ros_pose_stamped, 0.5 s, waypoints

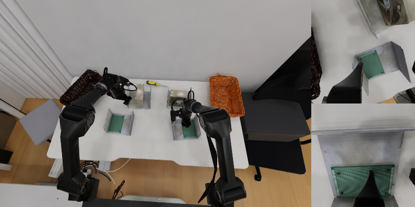R 399 -181 28, 1 0 -100, 99 12 1, 64. L 452 200 171, 5 -1 -100, -46 -89 -1, 87. Camera 0 -25 1021, 46 2 -89, 5 -100 0
right_pose: {position: {x: 0.3991, y: -0.1809, z: 0.0277}, orientation: {x: 0.663, y: 0.748, z: 0.003, w: 0.001}}
right_gripper: {position: 0.0635}
left_pose: {position: {x: 0.4518, y: 0.2000, z: 0.1713}, orientation: {x: -0.971, y: 0.237, z: -0.025, w: 0.001}}
left_gripper: {position: 0.0868}

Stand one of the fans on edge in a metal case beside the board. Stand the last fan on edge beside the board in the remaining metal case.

right_pose: {position: {x: 0.4351, y: -0.1740, z: 0.1438}, orientation: {x: 0.684, y: 0.728, z: 0.036, w: -0.007}}
right_gripper: {position: 0.0901}
left_pose: {position: {x: 0.5002, y: 0.1430, z: 0.1643}, orientation: {x: -0.992, y: 0.081, z: -0.098, w: 0.022}}
left_gripper: {position: 0.0895}
